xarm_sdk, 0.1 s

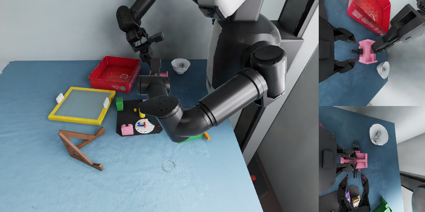R 309 -258 78, -46 4 -89, 9 100 0, 10. L 316 -187 38, -7 -78 -62, -100 8 0, 56. Camera 315 703 724, -1 -73 -68, -100 1 0
right.set_servo_cartesian([308.9, -258.1, 77.5, 179.9, -27.5, 174.8])
right.set_gripper_position(91)
left.set_servo_cartesian([316.2, -187.2, 38.2, 179.8, -51.7, -94.5])
left.set_gripper_position(516)

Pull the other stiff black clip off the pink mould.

right.set_gripper_position(0)
left.set_servo_cartesian([315.2, -187.0, 40.2, 179.9, -52.1, -95.0])
left.set_gripper_position(519)
